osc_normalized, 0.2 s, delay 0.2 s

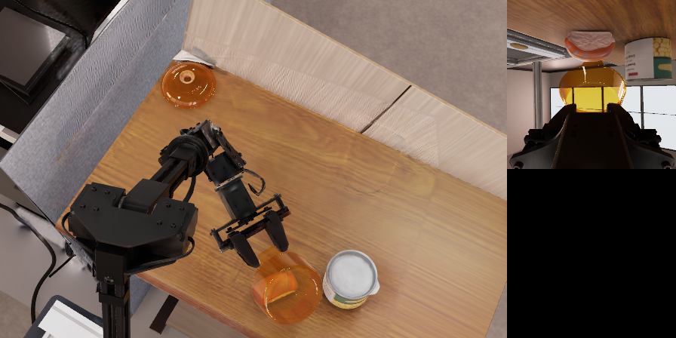R 259 -33 93, -46 -81 -37, 87 -50 3, 30. Camera 30 -145 870, 37 21 -90, 49 -87 0

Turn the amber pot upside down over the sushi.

[-0.002, -0.003, 0.002, 0.000, 0.003, 0.011, 1.00]
